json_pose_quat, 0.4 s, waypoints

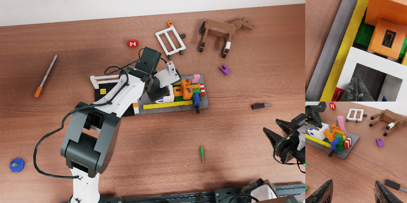R 189 -302 218, 79 41 -45, 46 -89 1, 43. L 397 -14 59, 20 -44 -87, -93 -36 -2, 0. Camera 49 61 910, 33 -4 -94, -8 -100 1
{"right": {"position": [0.189, -0.302, 0.218], "rotation": [0.121, -0.827, -0.206, -0.509], "gripper": 0.043}, "left": {"position": [0.397, -0.014, 0.059], "rotation": [0.132, 0.797, -0.549, 0.213], "gripper": 0.000}}

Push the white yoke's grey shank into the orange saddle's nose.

{"right": {"rotation": [0.122, -0.826, -0.206, -0.510], "gripper": 0.042}, "left": {"position": [0.388, -0.013, 0.049], "rotation": [0.126, 0.805, -0.545, 0.200]}}
